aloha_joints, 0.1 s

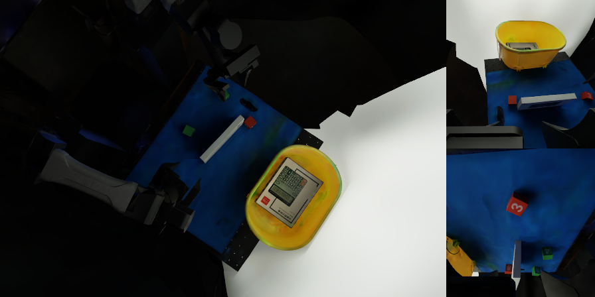R joints 9 122 107 -70 -21 103, 418 -82 118, 3 37 -93, -100 5 -1, 74. L joints -5 83 64 -20 14 0, 394 176 172, 74 -30 -60, -27 -95 15, 69. Camera 517 -55 1066, -6 9 -99, 83 56 0
[-0.084, 1.444, 1.125, -0.348, 0.241, 0.000, 0.94, 0.155, 2.123, 1.865, -1.225, -0.364, 1.791, 1.00]

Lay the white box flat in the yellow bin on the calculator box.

[-0.088, 1.393, 1.021, -0.446, 0.211, 0.142, 0.94, 0.160, 2.133, 1.870, -1.226, -0.372, 1.798, 1.00]
